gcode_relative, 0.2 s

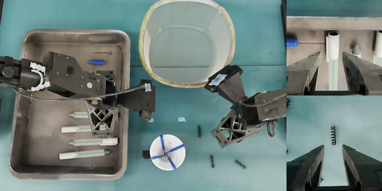R -30 -230 49, 0 0 -100, 57 -82 0, 23. L 8 87 39, 0 -1 -100, -100 1 0, 26. Camera -157 -4 812, 26 0 -97, 1 -100 0

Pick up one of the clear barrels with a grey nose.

T1 G91 G1 X0.0 Y0.0 Z0.0 A0.0 B0.0 C0.0 S21.9
T2 G91 G1 X0.0 Y-0.3 Z-2.5 A0.0 B0.0 C0.0 S25.3
